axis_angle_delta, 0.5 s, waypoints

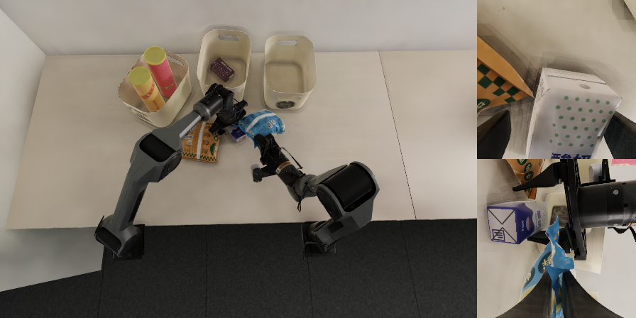R 302 -114 113, 82 48 -31, 29 13 95, 7. L 393 -23 30, 4 -12 -99, 64 -76 12, 71. Camera -20 -35 919, 30 -1 -95, -2 -100 1

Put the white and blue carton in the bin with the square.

right position: 0.0 0.0 0.0; rotation: -0.51 0.86 -0.03 0.1; gripper: 0.2
left position: 0.2 -0.3 -0.2; rotation: -0.95 -0.10 0.29 1.1; gripper: 7.1
